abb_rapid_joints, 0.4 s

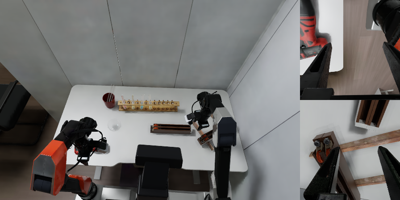R joints 4 127 -109 69 8 -99, 376 -250 118, -5 10 -99, 96 29 -2, 50. L joints -7 81 -59 73 0 78, 124 313 183, -15 2 -99, -98 -12 15, 70. Camera -92 4 1042, 56 3 -83, 8 -100 1
T_ROB_R: MoveAbsJ [4.3,126.6,-108.7,68.7,8.5,-99.4], vmax, fine, tool0;
T_ROB_R: g_MoveTo 50.0;
T_ROB_L: MoveAbsJ [-7.1,80.6,-59.1,73.0,0.1,77.6], vmax, fine, tool0;
T_ROB_L: g_MoveTo 69.6;

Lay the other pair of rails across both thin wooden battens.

T_ROB_R: MoveAbsJ [15.4,129.8,-114.8,69.2,5.2,-82.8], vmax, fine, tool0;
T_ROB_R: g_MoveTo 49.1;
T_ROB_L: g_MoveTo 69.9;
